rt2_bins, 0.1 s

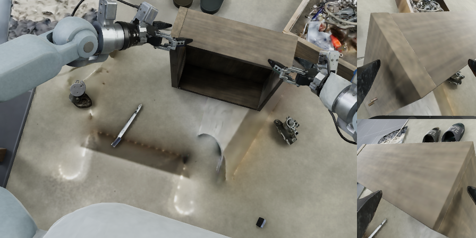R 583 -138 340, 55 69 -48, 51 -73 -45, 101. L 581 138 341, 55 -69 -48, -52 -73 45, 101. Camera 108 6 1182, 27 8 -96, 29 -96 0

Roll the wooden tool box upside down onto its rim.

0 130 130 130 128 128 128 0 129 126 128 128 128 128 0
